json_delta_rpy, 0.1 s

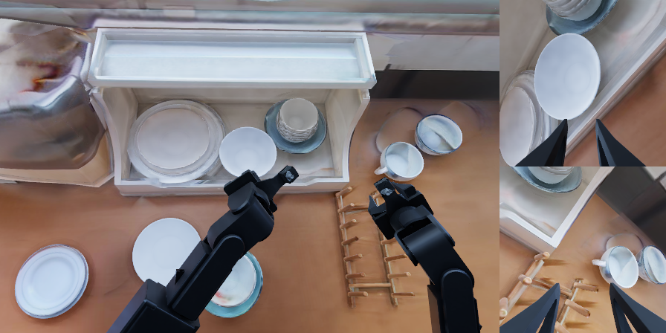R 498 -272 138, 76 -1 -65, 39 -80 47, 52. L 541 22 118, 66 -6 -74, -64 -57 -52, 29. Camera 306 69 782, 38 -7 -92, -5 -100 5

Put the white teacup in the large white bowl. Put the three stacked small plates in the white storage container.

{"right": {"position": {"x": 2.1, "y": -2.8, "z": -0.1}, "rotation": {"roll": 1.8, "pitch": 0.1, "yaw": -0.9}, "grip": 0.54}, "left": {"position": {"x": -8.4, "y": 11.3, "z": 0.2}, "rotation": {"roll": 0.7, "pitch": -0.2, "yaw": -0.3}, "grip": 0.30}}
